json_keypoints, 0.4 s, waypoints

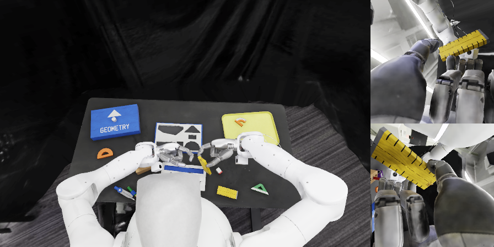R 330 -114 241, -71 68 -17, -67 -58 47, 38, tips -47 -73 200, -46 -121 200, -22 -77 99, -3 -78 93, 16 -85 82. L 334 -38 225, -69 -68 22, 62 -73 -29, 26, tips -47 75 197, -49 109 196, -28 75 100, -8 77 94, 9 86 86. Camera 78 -28 1154, 43 -1 -90, -1 -100 0
{"right": {"points": [415.2, -196.5, 261.5, 349.6, -97.6, 227.5, 310.5, -131.3, 254.8], "thumb": [-47.2, -73.3, 199.7], "index": [-46.2, -121.3, 199.6], "middle": [-22.3, -77.2, 98.6], "ring": [-2.7, -78.1, 93.0], "little": [15.9, -85.0, 82.5]}, "left": {"points": [417.7, 44.1, 197.7, 348.6, -54.6, 217.9, 320.0, -21.1, 231.3], "thumb": [-47.5, 74.9, 196.7], "index": [-48.6, 109.3, 195.9], "middle": [-27.6, 74.9, 99.9], "ring": [-7.8, 76.8, 94.1], "little": [9.4, 86.0, 86.1]}}

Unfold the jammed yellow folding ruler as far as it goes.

{"right": {"points": [416.0, -186.5, 262.4, 345.3, -88.9, 242.2, 315.4, -117.1, 264.0], "index": [-46.3, -121.4, 199.6]}, "left": {"points": [417.7, 43.8, 198.0, 348.8, -55.2, 218.1, 319.8, -21.2, 231.8], "ring": [-7.8, 76.8, 94.2]}}
